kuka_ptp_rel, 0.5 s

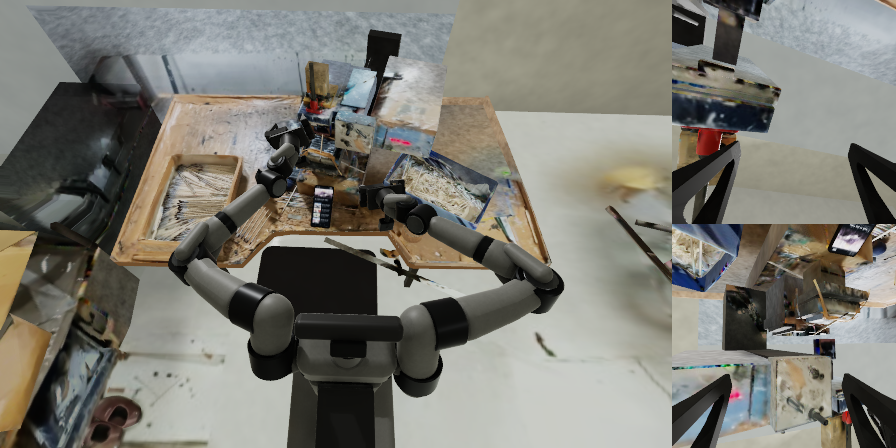R joints -71 65 -69 -127 -83 -13 -40, 504 -93 328, 84 19 -51, -22 98 1, 89. L joints -60 50 -50 -104 -90 8 -45, 663 176 434, 99 10 -11, -13 94 -30, 89. Camera -154 13 1192, 52 2 -86, 2 -100 -1

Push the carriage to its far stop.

L: PTP_REL {A1 1.07, A2 0.08, A3 0.91, A4 -0.35, A5 -0.58, A6 -0.30, A7 0.00}
L: GRIP(90.0)
